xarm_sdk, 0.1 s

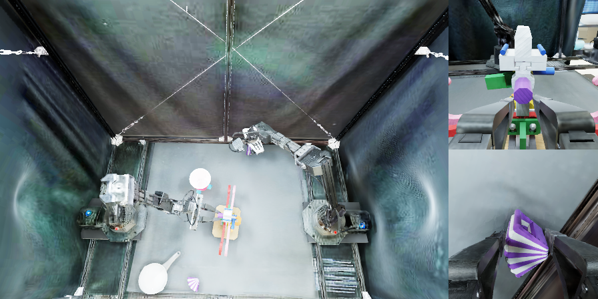R 374 -132 24, -5 9 -99, 89 46 0, 43. L 0 28 133, -15 -99 -2, -99 15 0, 19. Camera -219 16 1240, 44 -1 -90, 1 -100 1
right.set_servo_cartesian([373.6, -132.5, 24.0, -179.8, -6.1, 117.3])
right.set_gripper_position(603)
left.set_servo_cartesian([0.1, 28.3, 132.5, -178.6, -88.6, -100.1])
left.set_gripper_position(264)

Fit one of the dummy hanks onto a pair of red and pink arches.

right.set_servo_cartesian([362.2, -134.5, 50.8, -179.8, -6.1, 117.2])
right.set_gripper_position(0)
left.set_servo_cartesian([0.2, 28.2, 132.6, -179.1, -88.6, -99.4])
left.set_gripper_position(117)
